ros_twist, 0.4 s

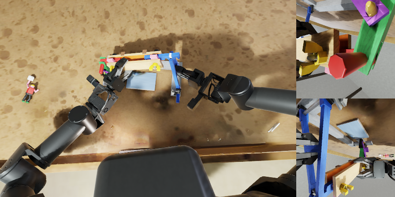R 493 -173 137, 67 70 -25, 6 28 96, 16. L 526 42 173, 73 -66 16, 8 32 94, 56. Camera 146 -2 848, 30 -4 -95, -11 -99 0

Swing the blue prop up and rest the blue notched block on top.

right_twist: {linear: {x: 0.000, y: -0.001, z: 0.000}, angular: {x: 0.00, y: 0.00, z: 0.00}}
right_gripper: {position: 0.002}
left_twist: {linear: {x: 0.000, y: -0.003, z: -0.012}, angular: {x: 0.10, y: -0.02, z: 0.00}}
left_gripper: {position: 0.041}
